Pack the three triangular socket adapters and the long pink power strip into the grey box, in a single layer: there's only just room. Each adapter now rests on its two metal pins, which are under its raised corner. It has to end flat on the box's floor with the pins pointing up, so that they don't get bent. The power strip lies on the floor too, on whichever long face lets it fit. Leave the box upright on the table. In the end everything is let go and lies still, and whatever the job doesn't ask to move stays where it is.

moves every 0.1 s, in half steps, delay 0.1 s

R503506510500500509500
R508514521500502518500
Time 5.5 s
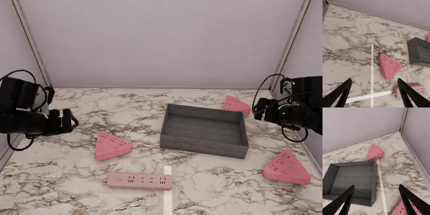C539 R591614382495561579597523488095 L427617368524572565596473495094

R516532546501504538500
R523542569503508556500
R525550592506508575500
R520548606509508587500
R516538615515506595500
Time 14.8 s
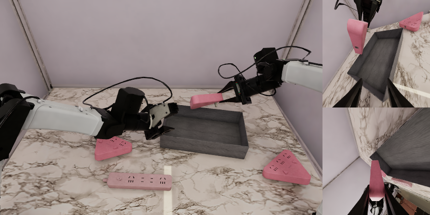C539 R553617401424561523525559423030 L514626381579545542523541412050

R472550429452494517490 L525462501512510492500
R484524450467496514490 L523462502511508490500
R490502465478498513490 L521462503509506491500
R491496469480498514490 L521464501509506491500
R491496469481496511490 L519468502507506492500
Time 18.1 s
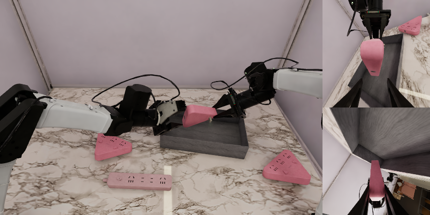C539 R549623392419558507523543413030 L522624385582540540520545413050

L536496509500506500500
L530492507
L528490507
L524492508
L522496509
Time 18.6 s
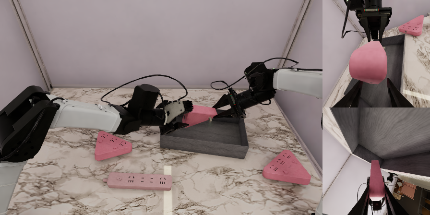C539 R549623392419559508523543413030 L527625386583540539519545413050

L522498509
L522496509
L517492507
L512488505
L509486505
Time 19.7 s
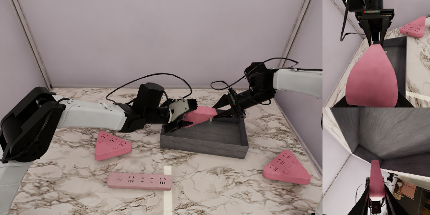C539 R549623392419559508523543413030 L530625388583540538518545413050

L499506498
hold
hold
hold
L502500499500502500460
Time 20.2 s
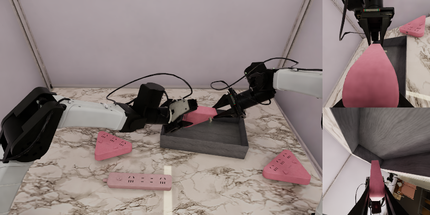C539 R549623392419559508523543413030 L530625388583541538518545413050

L502500499500502500460
L500498500500502500464
L500498500500502500471
L500498500500502500471
L502498499500502500471
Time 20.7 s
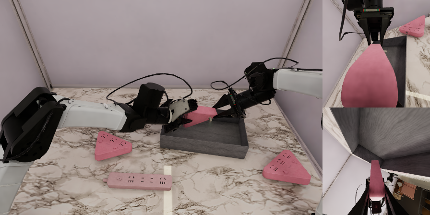C539 R549623392419559508523543413030 L530625387583541538518545412030

hold
hold
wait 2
R500500500500500500540
R500500500500500500540
R500500500500500500540
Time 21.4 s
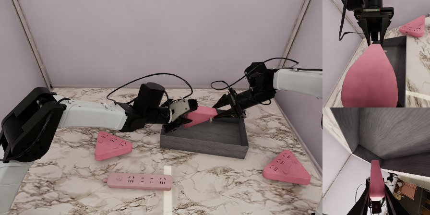C539 R549623392419559508523543413065 L530627387583542536515544412030

R500500500500500500514 L500488504
R500502500500500500510 L502478508505496493490
R500500500500500500505 L502476508505496493490
L502476508505496493490
L502478508505496493490
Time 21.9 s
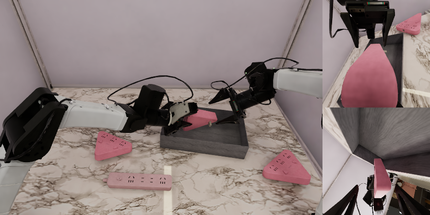C539 R549623392419559508523543413079 L530628386583544534514543411030

L501478506506496495490
L499484507505496496490
L498488505
R508494498 L495492504
R517488498 L496494502
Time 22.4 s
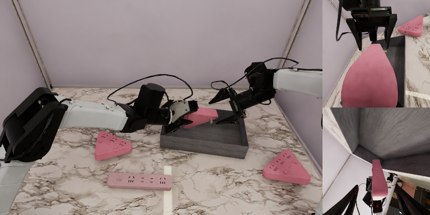C539 R549623392419559508523543413079 L530626387584541537516545412030

R538474495 L497490499492498497490
R558460492 L496486497483496497490
R581446487 L497474495463494492490
R590438478 L498462492445492487490
R581438469497496499500 L499450489427490482490
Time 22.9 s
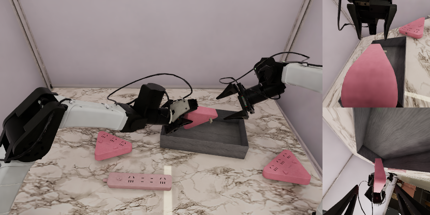C539 R560616394420559511522546414079 L531625387583542536521536409030

R569444459497492495500 L498448487416490479490
R536462447507486483500 L491462487405490479490
R509474440517480472500 L489474486401490479490
R477490431532474456500 L489490481397490481490
R460492426545470442500 L490502480395492480490
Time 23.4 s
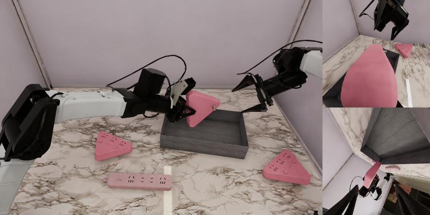C539 R567610390424564511532551420079 L531615388587542524532489406030

R446498426553466436500 L494516478393492481490
R451502441561468433500 L495528480391492482490
R461510457564472431500 L496542482391494482490
R467516465566474430500 L496554482389494483490
R467514469568476429500 L497562484391494482490
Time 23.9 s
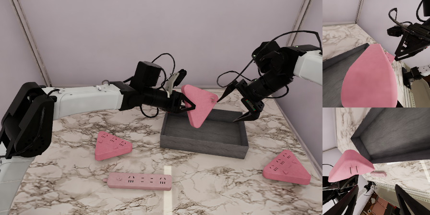C539 R552609374447583518569554452079 L531613386592538510533437430030

R470510475570476430500 L499560485395494480490
R472506478573478431500 L497566486404494480490
R475502481573478431500 L497574486410496484490
R481504494569482437500 L497568488430498490490
R486506507566486443500 L496558491447502492490
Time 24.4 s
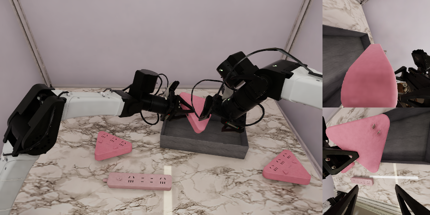C539 R538612363471588539593534491079 L531619385596528500527408473030

R499512525555496458500 L494544492467504496490
R509514536543502470500 L493536495478506500490
R515510539531506481500 L491540495485506501490
R518510536522508487500 L491544495487506504490
R515510526515508490500 L491544495489506505490
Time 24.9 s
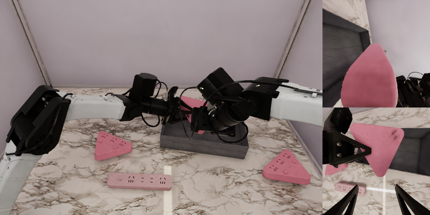C539 R535613365481581555598521503079 L532618385597524499523404483030

R516512519511508490500 L491548495489506505490
R516512514508506489500 L491546495490504507490
R517512512506506490500 L492538497492502506490
R517512512507506492500 L496520495495502503490
R516510510507508492500 L500502496
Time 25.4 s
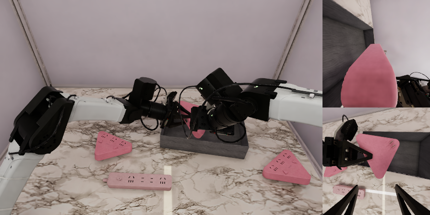C539 R535614366482580557598519504079 L530624384596526496525404487030

R515510508505506493500 L501494497
R510506506505506496500 L502494499
R507502505 L500496500
L500496500
L500496500
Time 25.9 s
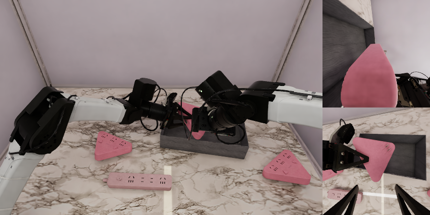C539 R537615367486579560599516501079 L530624384597526495525404487030

L500496500
L500496500
L500496500
L500496500
R494516505497498499500 L500496500
R489530514496498500500 L500496500
R486542522
R486546527
R488536526
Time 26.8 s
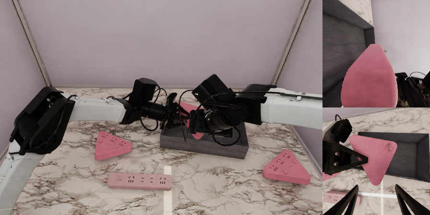C539 R536621369488581558599514500079 L530624384597526495525404487030

R487524524498498505500
R488512517498496505500
R490510516498496505500
R492510515
R492512515
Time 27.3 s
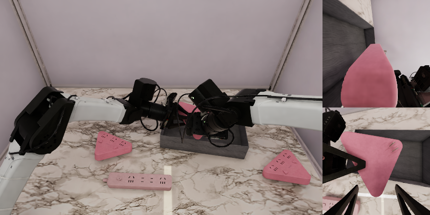C539 R535625373488581558599515500079 L530624384597526495525404487030

R494514514
R493516512
R495512512
R495508509
R498504505
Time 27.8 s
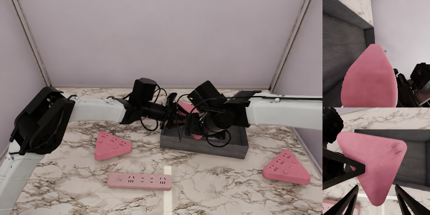C539 R534627375488581558599515500079 L530624384597526495525404487030

hold
hold
hold
hold
hold
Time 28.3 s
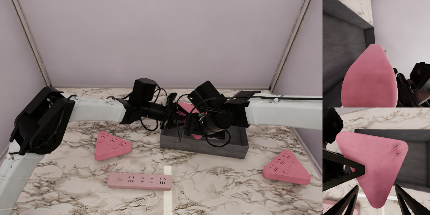C539 R534628375487581558599516500079 L530624384597526495525404487030

hold
hold
hold
hold
hold
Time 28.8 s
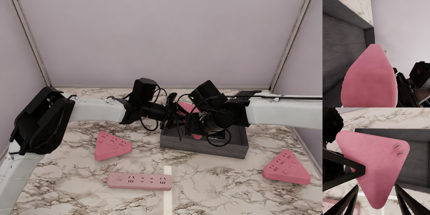C539 R534628375486581557599516502079 L530624384597526495525404487030

R500498500502502499460
R500498500502502499460
R500498500500502500460
R498498501500500500460
R498498501500500500460
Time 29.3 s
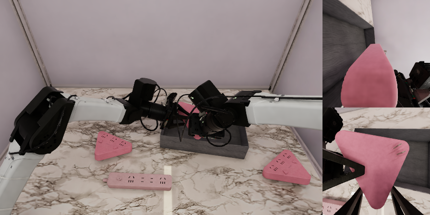C539 R534628375486581557599516501057 L530624384597526495525404487030

R498498501500500500460
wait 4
L500498500501500502522
L500498500501500502522
L500498500500500500521
R498494501 L501504502
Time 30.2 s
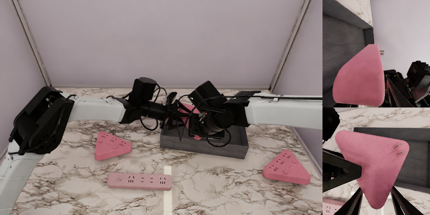C539 R534629375487582556599515501057 L530623384597525495524404487050

R498490501 L501510502
R498490501 L501510502
R498490501 L501510502
R498492501 L502510499
R498492501 L503510501
R498492501 L492506502
R498492501 L480504501
R514488506496502497490 L458498501501502502500
R529486513492502493490 L435492498504502503500
R566482526480502481490 L425482492516510506500
R602484535465502470490 L429472483529520506500
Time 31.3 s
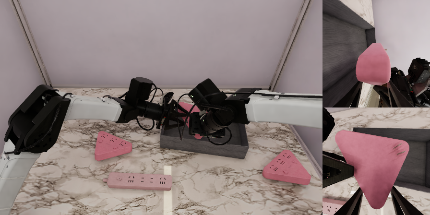C539 R536625376488583555599514500057 L524623385596527496527404487051

R621504534457502461490 L450476466548534508500
R624526522449498458490 L466494448557546512500
R598550496453494463490 L475508439564554513500
R569558482459492471490 L479506439568558511500
R539550474471492481490 L480496436572564505500
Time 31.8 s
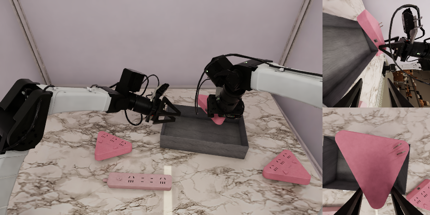C539 R556624385506592538600496494057 L518619380593535487525416451051

R519536480481492489490 L481494434572566501500
R508522489488496495490 L481496429570570497500
R508518494492498497490 L480504427566572494500
R506516495492498497490 L482508426562574490500
R506516495492498497490 L483520424556576488500
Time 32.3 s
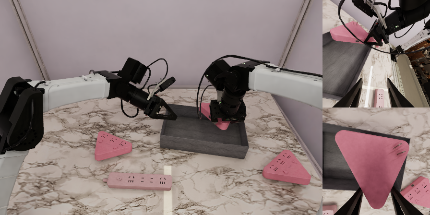C539 R557627384508594533600492497057 L515611373586543474499450414051

R506516495492500497490 L485536427546570489500
R506516495495500498490 L482542431537564489500
R507516496 L484538439522550491500
R507512496 L487528451512538492500
R505510496 L492524461502526495500
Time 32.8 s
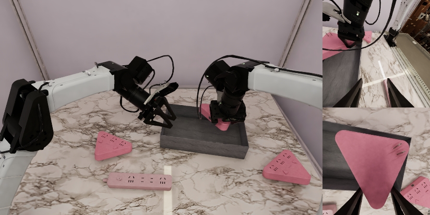C539 R557627383509595532600492498057 L513613366579548461468478408051

R505510496 L497522470494518496500
R502510495 L499524476488512499500
R502510495 L501524479487510500500
R500508496 L502522481487508500500
R499504498 L503520483487506500500
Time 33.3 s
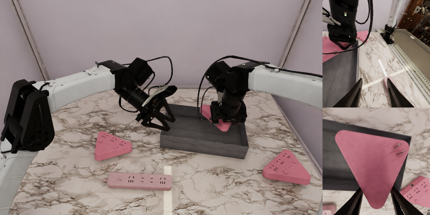C539 R558628383509595530600491498057 L512614364577548457462480410051

L501512488489504501500
L500502491493502499500
hold
hold
hold
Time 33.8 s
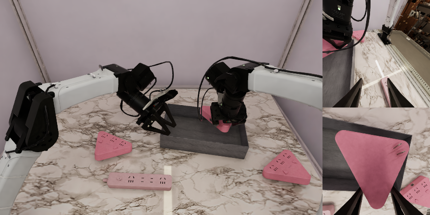C539 R558629383509595530600491498057 L512615362576545453460476412051

hold
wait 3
R507510505
R514522511
R526538516
R535548525501498502490
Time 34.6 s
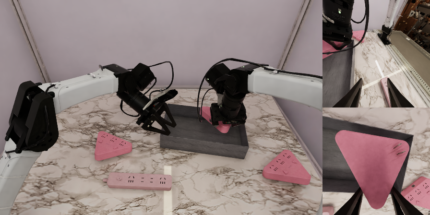C539 R559631383509595530600491498057 L512615362576545453460476412051

R536554529
R530552530
R517538525504496503490
R509530522504496505490
R505524520504498505490
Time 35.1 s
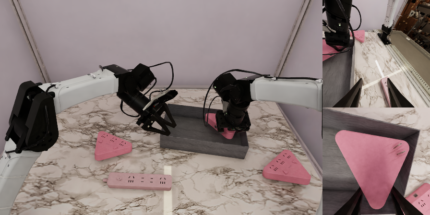C539 R565641386509595529600491498057 L512616362576545453460476412051

R508522516
R509522513
R508520512
R506520513
R507518510
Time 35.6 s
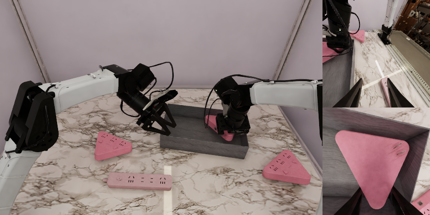C539 R566645387508595530600492498057 L512616362576545453460476412051

R507514510
R506512508
R506512508
R505510506
R504508505
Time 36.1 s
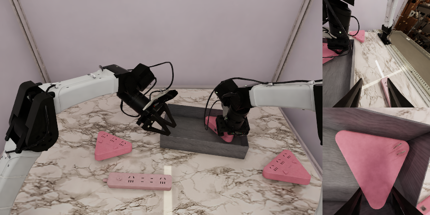C539 R567648388508595530600492499057 L512616362576545453460476412051

R504504505
R503500505
R504502505
R504502505
R504500505
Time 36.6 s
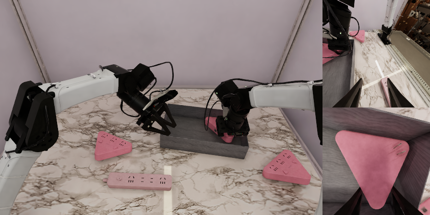C539 R567648388508595531600492499057 L512616362576545453460476412051

hold
hold
hold
hold
R500500500500500500514
R500500500500500500508
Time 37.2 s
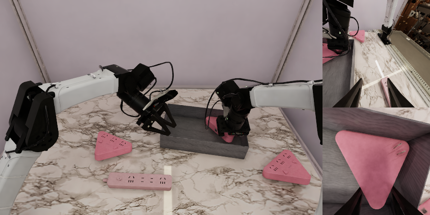C539 R567648388507595531600493498057 L512616362576545453460476412051

R498500501500500500507
hold
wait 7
R500488500
R499476498
R499448498
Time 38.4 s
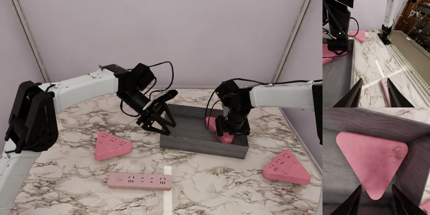C539 R567648389507595531600493498065 L512616362576545454460476411051

R501424497
R507404488501508497500
R512390474503516496500
R526394449504536494500
R537398431508554489500
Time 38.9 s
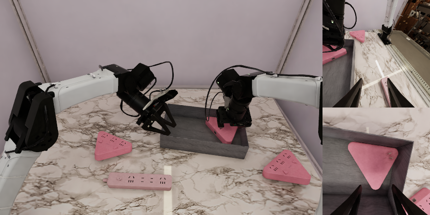C539 R568636389510595530599492493065 L512616362576545454460476411051

R547418415511572486500
R554438405513584485500
R561460401514594482500
R569478395514600482500
R573496391512602479500
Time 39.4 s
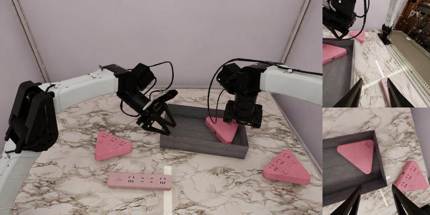C539 R573626376528592527587488451065 L512616362576545454460476411051

R573504391514602478500
R573514391515600477500
R572520392517600476500
R569532400516592479500
R566540408516582479500
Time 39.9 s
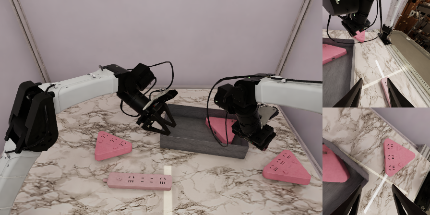C539 R583633360548587509545484412065 L512616362576545454460476411051

R557540430514562482500
R550536447513544485500
R535518472511526490500
R528510484509516491500
R522498491507510492500
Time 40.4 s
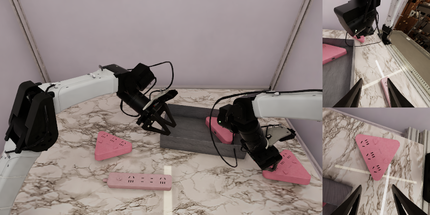C539 R589640352554584499520486403065 L512616362576545454460476411051

R520494490505506493500
R520494486503504492500
R522494485500502491500
R523494482500502491500
R520492486500502491500
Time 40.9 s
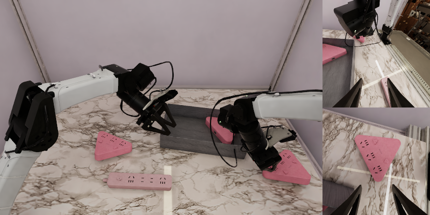C539 R589641351555584500518488402065 L512616362576545454460476411051

R513488491
R509488496
R506492495
R504496494
R502500495
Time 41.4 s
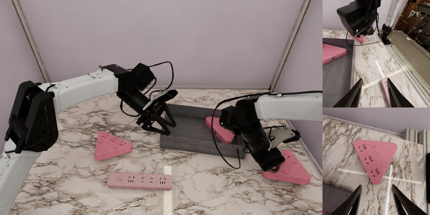C539 R591640351557582500517489402065 L512616362576545454460476411051

hold
hold
hold
hold
R505518502498500501518
R511534504498500501518
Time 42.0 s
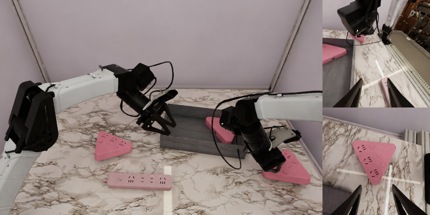C539 R592640350557582500517488402070 L512616362576545454460476411051

R509534505500500500513
R508538512
R503538516
R505542515
R507540514
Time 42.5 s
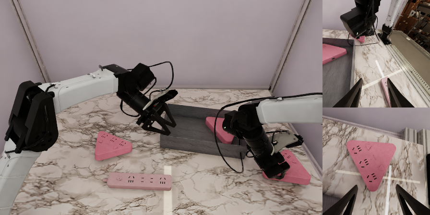C539 R595644349558582498515487402082 L512616362576545454460476411051

R505536515
R503536516
R503532514
R503532514
R503532512
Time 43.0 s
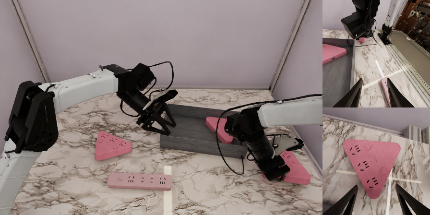C539 R596648349557582499515488402082 L512616362576545454460476411051

R503528512
R501524511
R498518510
R498516510
R497516508
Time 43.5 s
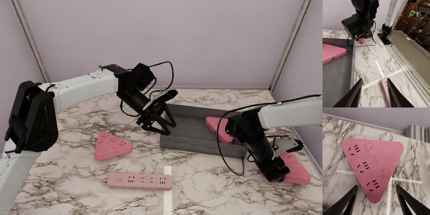C539 R597649350557582499515489402082 L512616362576545454460476411051

R497516508
R499514507
R498510505
R499504503
hold
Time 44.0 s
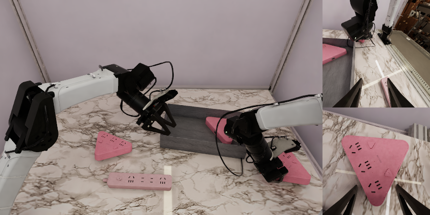C539 R596651351557582500517488402082 L512616362576545454460476411051

hold
hold
R500500500500500500460
R500500500500502500460
R500500500500502500460
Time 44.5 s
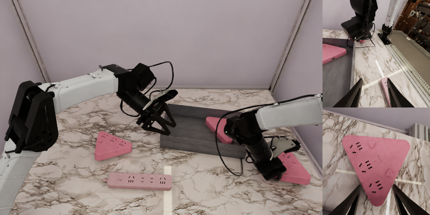C539 R596651351557582500517488402054 L512616362576545454460476411051

R500500500500502500460
R500500500498500501460
R500500500498500501460
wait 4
R499490498 L507504496
R497480499 L514508493
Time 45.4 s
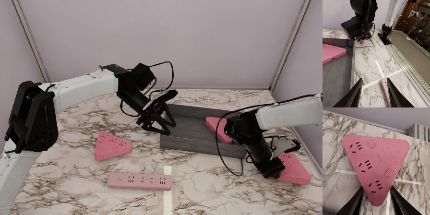C539 R597651351557582500517488402054 L512616362576545454460476411051

R496454500500498500490 L525514488
R495428503500496500490 L536518482
R488406508498480501490 L535514485
R482390509498466501490 L531510491
R471388510497442499490 L521500501507498496500
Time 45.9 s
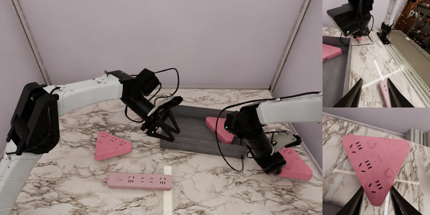C539 R596644352557582500520486403054 L516620357575545451460473413051

R463394511493426495490 L512496507507496496500
R457406517492412488490 L509494509505498497500
R457414521494406483490 L506492508505498497500
R457418526497404479490 L506490508505498497500
R453420527498402479490 L506490508505498497500
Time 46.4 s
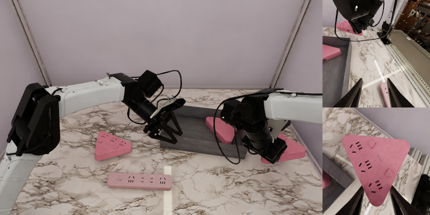C539 R587631354554582520562477425054 L517620357575546452460474412051

R448422530502404477490 L506490508505498496500
R444424532506404477490 L505488506505500496500
R440426532510404475490 L503490505
R437428531514406473490 L501490502
R437434526516406470490 L501492502
